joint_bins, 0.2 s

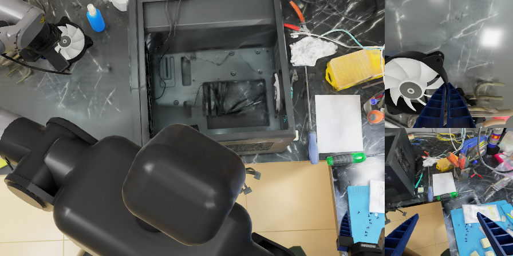R joints 46 -36 -46 -125 75 -58 34, 243 -404 233, 75 33 -57, 39 -92 -1, 102. L joints 6 76 -5 -86 -104 -69 21, 243 536 56, 0 0 -100, -97 25 0, 4. Camera -12 -81 1459, 19 11 -98, 50 -86 0

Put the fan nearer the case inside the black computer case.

128 128 128 128 128 128 128 255 135 130 136 123 133 127 124 0
